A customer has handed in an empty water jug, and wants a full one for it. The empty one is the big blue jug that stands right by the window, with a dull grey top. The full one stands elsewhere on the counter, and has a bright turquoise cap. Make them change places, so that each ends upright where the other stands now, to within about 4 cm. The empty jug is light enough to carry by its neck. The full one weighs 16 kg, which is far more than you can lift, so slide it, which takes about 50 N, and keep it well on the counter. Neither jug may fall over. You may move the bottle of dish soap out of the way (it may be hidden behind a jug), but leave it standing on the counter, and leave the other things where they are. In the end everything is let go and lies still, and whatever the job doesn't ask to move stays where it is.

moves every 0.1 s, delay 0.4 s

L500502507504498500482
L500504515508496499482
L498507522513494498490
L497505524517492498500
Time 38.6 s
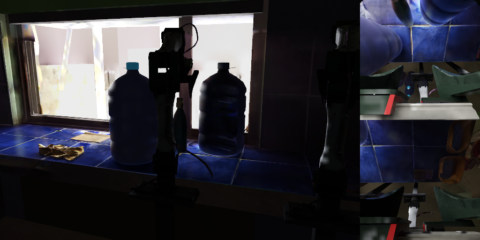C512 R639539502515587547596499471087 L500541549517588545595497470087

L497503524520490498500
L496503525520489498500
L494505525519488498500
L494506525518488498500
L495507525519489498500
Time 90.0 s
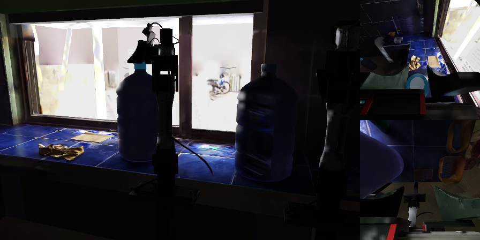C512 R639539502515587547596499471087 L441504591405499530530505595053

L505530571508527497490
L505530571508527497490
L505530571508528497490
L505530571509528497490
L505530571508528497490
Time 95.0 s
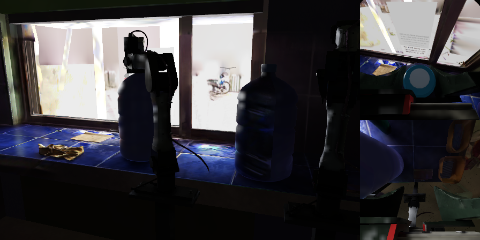C512 R639539502515587547596499471087 L456514599516502599599496484062

L495497507
L495498507
L495498507
L495498507
L495498507
L495497507
L495498507
L495498507
L493500509501499501490
L492503515502499502490
L488507524503497503490
L484511532503494504490
L479515538503491504490
L476516540503489504490
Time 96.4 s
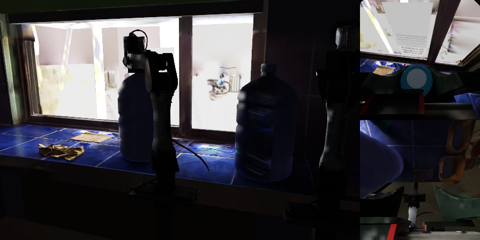C512 R639539502515587547596499471087 L457514599519502598598496481055

L477513543502488504490
L478512545501488503490
L479512546501488503490
L480512545502488503490
L481513540502484503490
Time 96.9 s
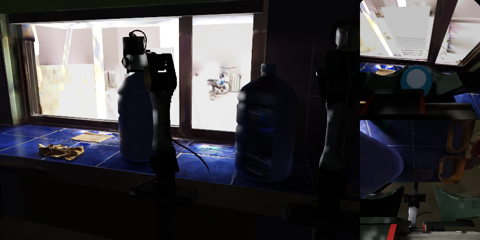C512 R639539502515587547596499471087 L457513600522499598598498478054

L482513536501480503490
L482514533501473503490
L481513531501466502490
L480518530500461501490
L480520526500458501490
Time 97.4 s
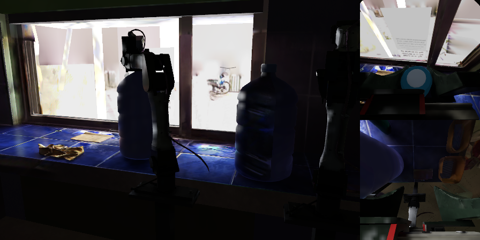C512 R639539502515587547596499471087 L456512604523499597597497477054

L478520522500458500490
L474517530503448501490
L467514531503441500490
L470517523502444497490
L470518516501450497490
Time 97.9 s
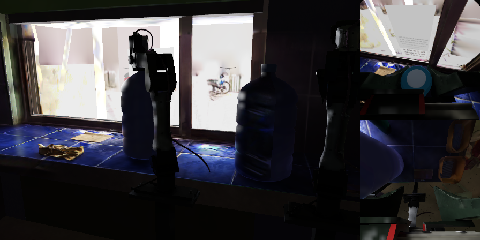C512 R639539502515587547596499471087 L459512604513501599599497487054

L468519522502446497490
L461514535507435498490
L455511545509424498490
L452510540508422498490
L455513546508420498490
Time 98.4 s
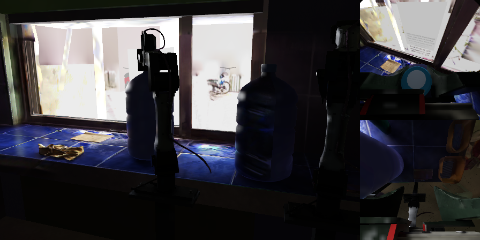C512 R639539502515587547596499471087 L462513602494505600600498506054

L457512541509420498490
L453513550509415499490
L452510545509413499490
L448512542508413498490
L454510543510416499490
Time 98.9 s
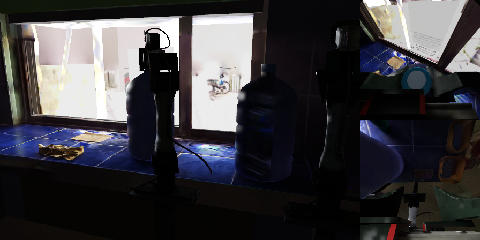C512 R639539502515587547596499471087 L461513602476505597597499524054

L451516538508417498490
L455518542509416498490
L458519538510419498490
L460514530509422499490
L465517539508420499490
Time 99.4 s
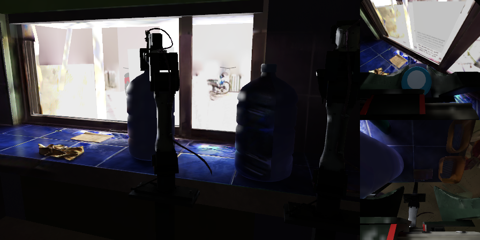C512 R639539502515587547596499471087 L460513602469505595595499531054

L474514536507425499490
L480507533508431501490
L479508528507434501490
L483507530507441501490
L492511537505451501490
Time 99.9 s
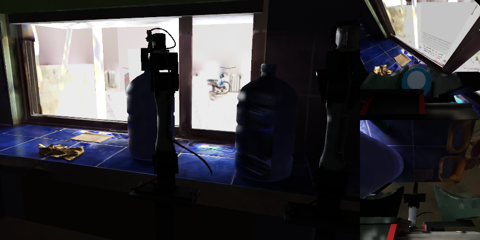C512 R639539502515587547596499471087 L459512602458505591591499542054

L490509527506455502490
L500500500500500500490
L500500500500500500490
L497502500498494501490
L495501499498494501490
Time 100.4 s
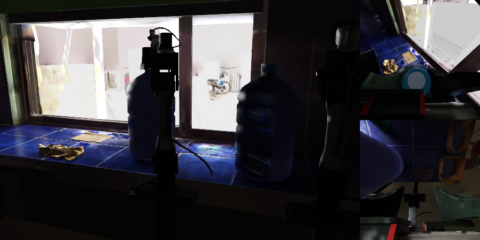C512 R639539502515587547596499471087 L457511601439505579579499561054

L495501499498494501490
L495501499499494501490
L495501499499495501490
L495501499499495501490
L495501499499495501490
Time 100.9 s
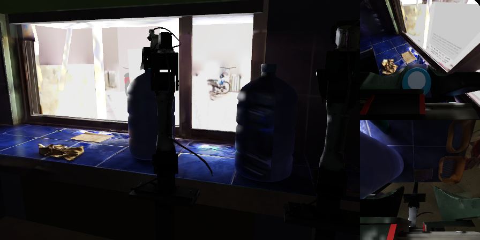C512 R639539502515587547596499471087 L458512601442506581581498559054

L495501499499496501490
L499502497501500503514
L500503498502505505512
L502504500501513505510
L507508499497520504500
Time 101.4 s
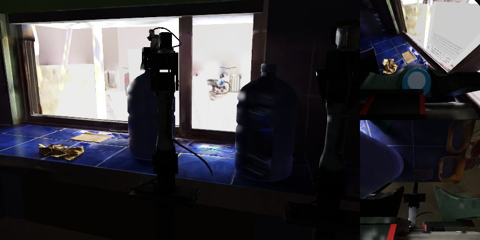C512 R639539502515587547596499471087 L457512601441506580580498560054

L508504497498524503500
L508502498498525503500
L509501499499526502500
L510501500499527502500
L510503500499527502500
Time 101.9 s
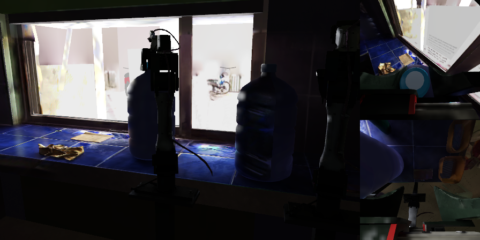C512 R639539502515587547596499471087 L459512603450502586586498550065

L510505501498527502500
L509506504498524502500
L509506507498521502500
L503506512500513503460
L493506519502504504460
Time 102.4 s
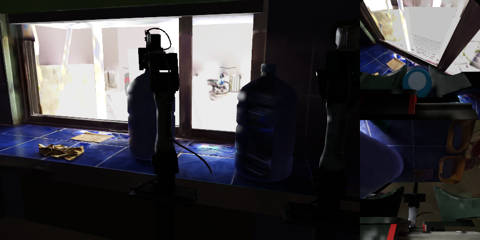C512 R639539502515587547596499471087 L462511604479501598598498521065

L478509527503495505460
L470511532505491506460
L466508534506489506460
L460510537506486506490
L459509547506487506490
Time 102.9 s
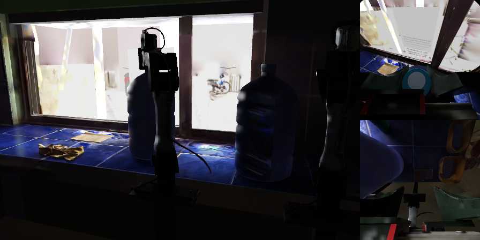C512 R639539502515587547596499471087 L464511604499500600600498501054

L455514560504486506490
L455508561506485507490
L456509558506485506490
L500500500500500500490
L500500500
